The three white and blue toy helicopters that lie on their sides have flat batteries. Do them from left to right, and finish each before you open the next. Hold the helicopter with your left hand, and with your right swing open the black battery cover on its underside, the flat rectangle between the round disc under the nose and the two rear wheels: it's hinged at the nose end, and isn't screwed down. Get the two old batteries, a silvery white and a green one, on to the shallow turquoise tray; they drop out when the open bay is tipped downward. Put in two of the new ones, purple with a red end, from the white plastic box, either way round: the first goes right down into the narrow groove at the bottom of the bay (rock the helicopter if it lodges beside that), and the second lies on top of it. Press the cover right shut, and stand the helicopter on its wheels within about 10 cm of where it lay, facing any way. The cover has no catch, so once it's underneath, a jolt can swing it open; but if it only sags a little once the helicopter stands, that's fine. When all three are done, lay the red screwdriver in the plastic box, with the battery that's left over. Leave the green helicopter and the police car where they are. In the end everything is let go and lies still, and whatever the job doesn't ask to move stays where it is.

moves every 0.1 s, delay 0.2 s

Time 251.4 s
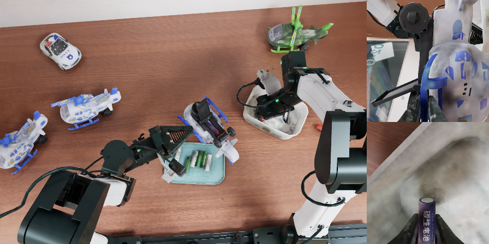C571 R557713330468595503589529535013 L504678307590497543503600501006

R474418492517492497500
R469419486516492496500
R470420486516493496500
R473421486516494496500
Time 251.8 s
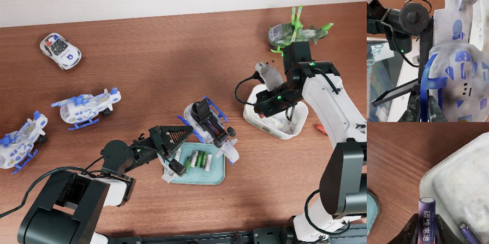C571 R548695325468594508585525546013 L504678307590497543503600501006

R473422485515494496500
R474435485514495496500
R475447487513497497500
R477456486511498497500
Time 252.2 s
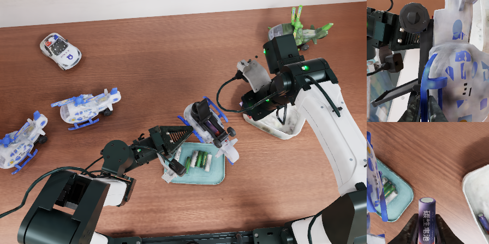C571 R534675317470594513579517559013 L504678307590497543503600501006

R486464490509500497500
R486470492510501498500
R486475493510502499500
R485477492510502500500
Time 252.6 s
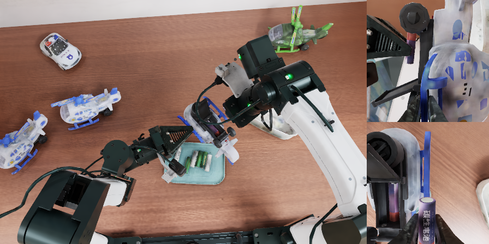C571 R526671313472595513577514563013 L504678307590497543503600501006

R488478495510503500500
R495480496509503500500
R499485498508503500500
R502488500507503500500
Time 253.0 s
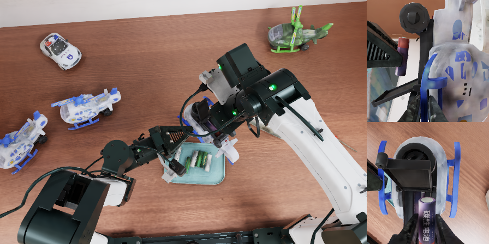C571 R518670310471594516575512565013 L504678307590497543503600501006

R504491498506503500500
R504492498506503500500
R504492498506503500500
R504491498506502500500
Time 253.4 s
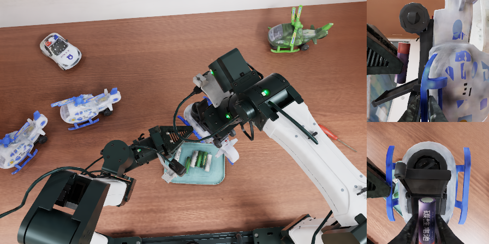C571 R516672309471594517575511565013 L504678307590497543503600501006

R505490499506502500500
R507487500506502500500
R508485501506503500500
R508484501507503501500
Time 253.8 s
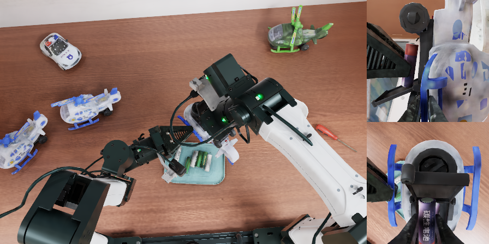C571 R515674308472595516575511565013 L504678307590497543503600501006

R508484501507502501500
R508484501506502501500
R507487502505502500500
R505493502503501500500
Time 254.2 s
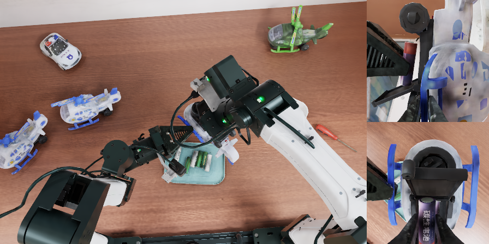C571 R516671308471594520576509565013 L504678307590497543503600501006

R504497502
R502498501
hold
hold
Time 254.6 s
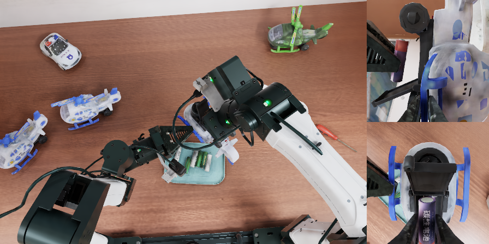C571 R516670308471593522576508565013 L504678307590497543503600501006

hold
R501505500
R501509500
R501513499
R502513499
R502512499
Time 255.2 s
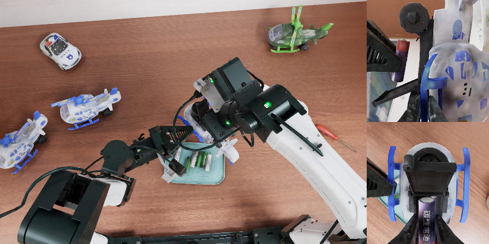C571 R516672308471593523576508565013 L504678307590497543503600501006

R502509499
R502507499
R503505498
R504504498
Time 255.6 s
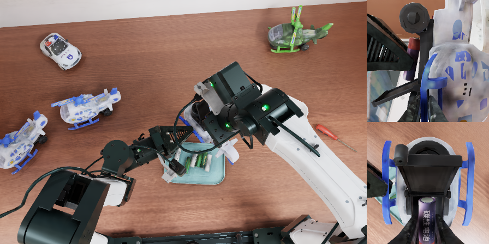C571 R517674308471593522576508565013 L504678307590497543503600501006

R504503498
R504502498
R503502499
R502503499
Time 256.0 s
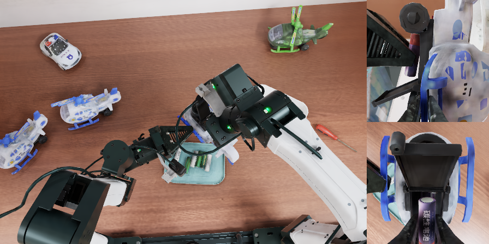C571 R518674307471593523576508564013 L504678307590497543503600501006

R502504499
R501504499
R501504499
R501504500
R501504499
R501503500
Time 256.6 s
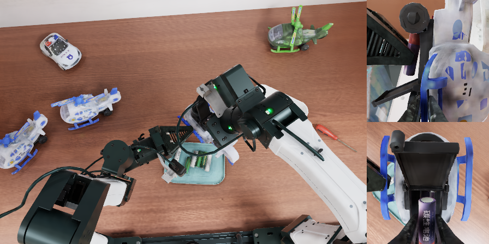C571 R518674307471593523576507565013 L504678307590497543503600501006

R501503499
R501503500
R501503500
R501502500
R501502499
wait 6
R500497500
R500493501
R496492505
R492492508
R491492509 L499499501
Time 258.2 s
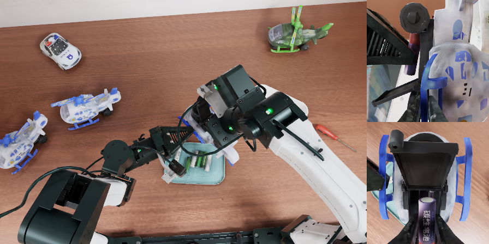C571 R519675307472594522576508565013 L505679306591497542503600501006

R492492508
R493493506
R493494506
R493497505
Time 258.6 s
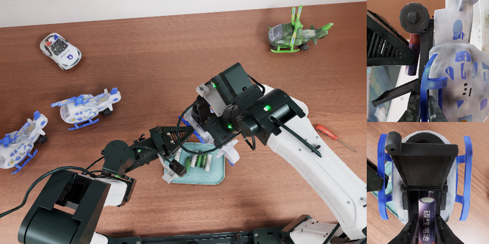C571 R519675307473594522576507564013 L505679306590497543503600501006

R493500505
R494501504
R495502503
R497502500
R499502499 L501498499
R500501498 L501498499
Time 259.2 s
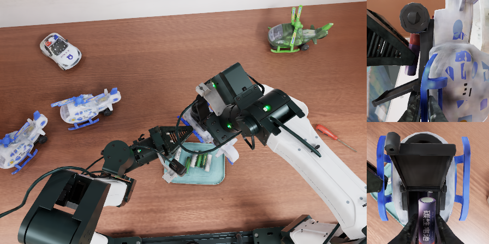C571 R518675308472593523576507564013 L504679307590498544502600501006

R501501497 L501498499
R501500498 L501498500
L500498501
L500498501
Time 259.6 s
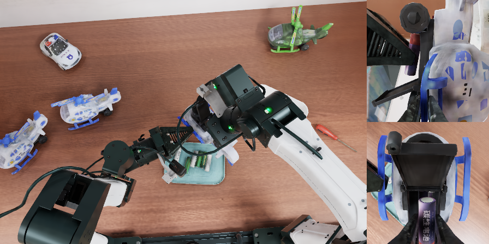C571 R518675307472593523576508565013 L504679306590498543502600501006

L500498501
L500498501
L500498501
L500498501
L500498501
R499496501 L500498501
R499491502 L500498501
R496490504 L500498501
R492489508 L500498501
R491491509 L500499502
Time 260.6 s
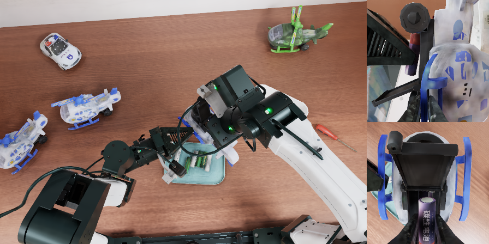C571 R519675307472594522576508565013 L505679306591497542503600500006

R492492508
R492493507
R492494506
R492497506
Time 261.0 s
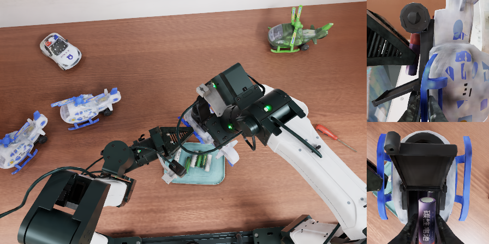C571 R519675307473594522576507564013 L504678306590497543503600501006

R493500505
R493501504
R495503502
R497503500
R499502499
R500501497 L501498499
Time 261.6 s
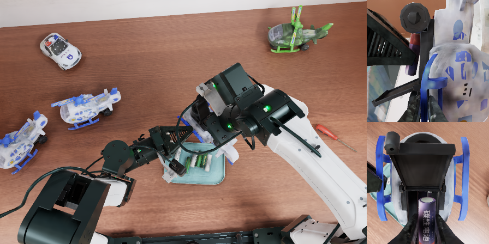C571 R518675308472593523576507564013 L504679307590498544502600500006

R500500496 L501498499
R500500497
hold
hold
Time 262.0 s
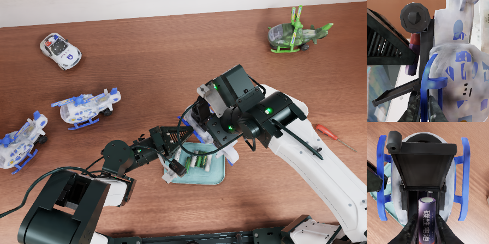C571 R519675307472593523576507564013 L504679306590498543502600500006

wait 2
R499496500
R498492501
R495491504
R491490508
R491493508
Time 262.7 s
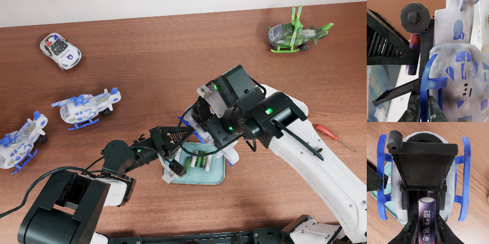C571 R519674307472593523576507564013 L505678306591497542503600501006

R492494507 L499502501
R492495506 L499502500
R492496506
R493498505
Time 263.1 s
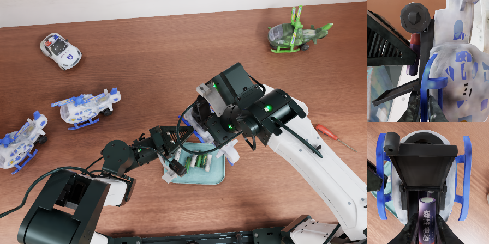C571 R519674307473594522576507564013 L505678306590497543503600502006

R493501505
R494502504
R495504503
R497504501 L500501498
R499500499 L500503499
R499499498 L500503499
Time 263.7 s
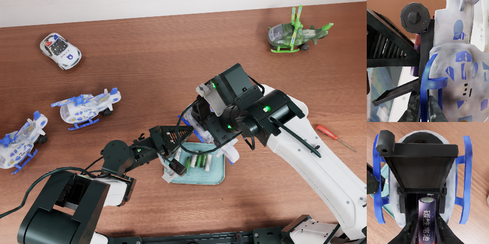C571 R518676308473593523576507564013 L504678306590497543503600502006

R500498497 L500502499
R499498497 L500502499
R499498498
R499498499 L499502500
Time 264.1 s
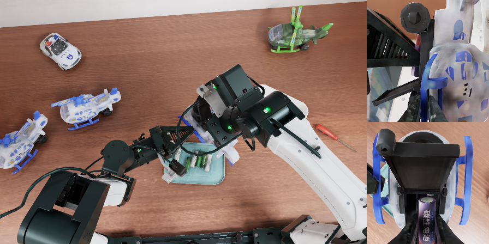C571 R519676307472593523576507564013 L505678306591497542503600501006

R499498499 L499502500
R499498499 L499502500
R499498499
R499498499
R499498499
R499498499
R499498500
R499498500 L499502501
R499498500 L499502501
R499498500
R499498500
R499498500
R499498500
R499498500
R500498500
R500498501
R500498500
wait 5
R499499500500501500514
R499499501500501500510
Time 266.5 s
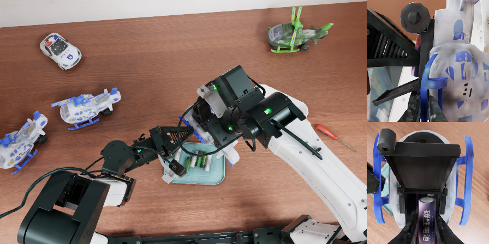C571 R519676307472593523576507564013 L505678306591497542503600502006

R499499502
R499499503 L503501494500504501495
R499499503 L504500493500505501495
R499499502 L504500493500505501495
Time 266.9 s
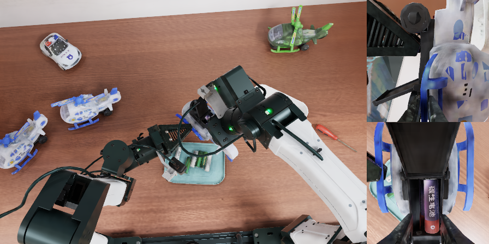C571 R519676307472593522576507564024 L503678308589497546503600501006

R499499502 L504499494501504500495
R499499502 L503497495501503500495
R499499502 L502498497
R499499502 L502498498
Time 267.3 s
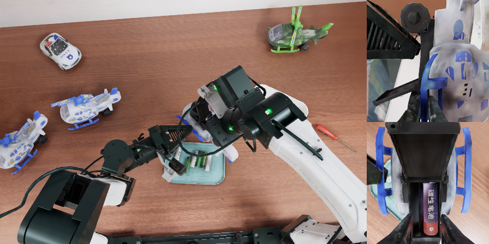C571 R519676307472593522577508564024 L504679307590498544503600500006

R499499502 L501497499
L500498500
L500498500
L500498500
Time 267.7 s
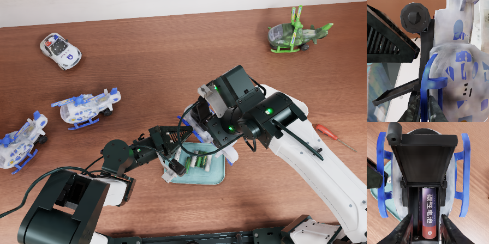C571 R519675307472593523577508564024 L504679307590498543502600500006

L500498500
hold
hold
hold
hold
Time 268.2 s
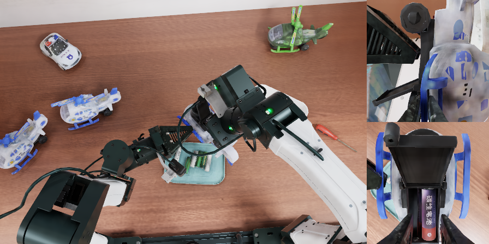C571 R519675307472594522577508564022 L504678307590497543503600501006

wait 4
R499486500497499500495
R498472501494498499495
R492461511496498500492
R485458520498498502492
R480468526499499502493
R477478529499499502495
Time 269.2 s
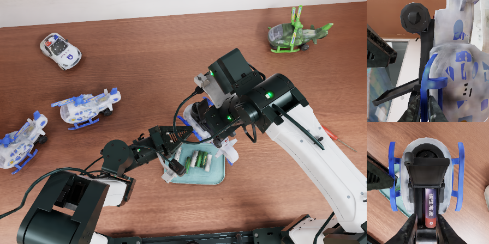C571 R516663310474595518577508564013 L504678307590497543503600501006

R476492529
R474501529497499500500
R479514521495499498500
R482524514494499497500
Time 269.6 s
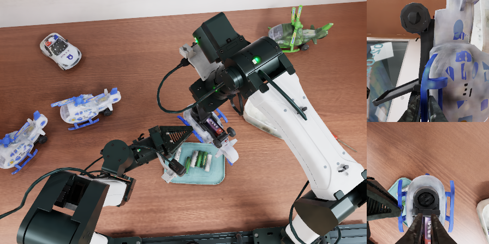C571 R508657321474595519577509564006 L504678307590497543503600501006

R490527502493499497500
R496526497493499496500
R504514490495499498500
R509509485496500498500
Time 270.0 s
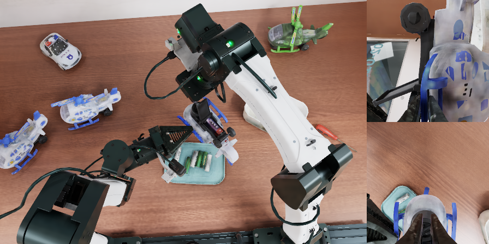C571 R504664326476596514576509564006 L504678307590497543503600501006

R518500476497500499500
R525485470
R530479464
R532485462
